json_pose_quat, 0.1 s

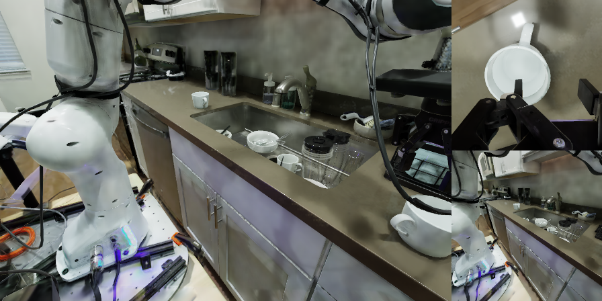R 438 -489 119, -5 -9 -100, 43 90 -10, 63. Camera -13 -495 337, 54 68 -49, 78 -63 -1
{"arm": {"position": [0.438, -0.489, 0.119], "rotation": [0.014, -0.219, -0.974, 0.047], "gripper": 0.063}}

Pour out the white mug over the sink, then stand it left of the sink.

{"arm": {"position": [0.442, -0.492, 0.078], "rotation": [0.011, -0.220, -0.974, 0.049], "gripper": 0.036}}
